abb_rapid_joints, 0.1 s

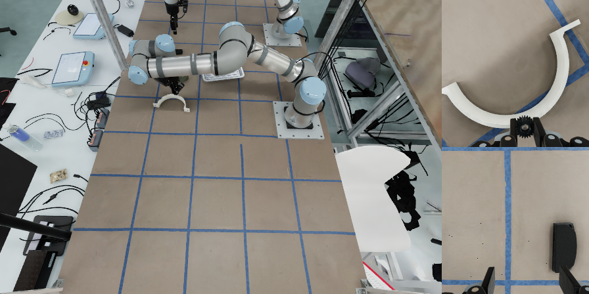R joints 92 -54 76 -113 -90 181, 714 -221 114, -1 0 -100, -1 100 0, 70. L joints -89 -154 -33 -263 -90 125, 675 249 63, 0 0 -100, 82 -57 0, 21. Camera 453 1113 1007, -3 -49 -87, -100 -1 4
T_ROB_R: MoveAbsJ [91.6,-54.4,76.2,-113.1,-90.0,181.1], vmax, fine, tool0;
T_ROB_R: g_MoveTo 69.6;
T_ROB_L: MoveAbsJ [-89.4,-153.8,-32.8,-263.1,-89.9,125.1], vmax, fine, tool0;
T_ROB_L: g_MoveTo 21.3;

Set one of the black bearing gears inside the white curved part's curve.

T_ROB_L: MoveAbsJ [-85.5,-156.6,-28.1,-265.2,-89.9,129.1], vmax, fine, tool0;
T_ROB_L: g_MoveTo 0.3;
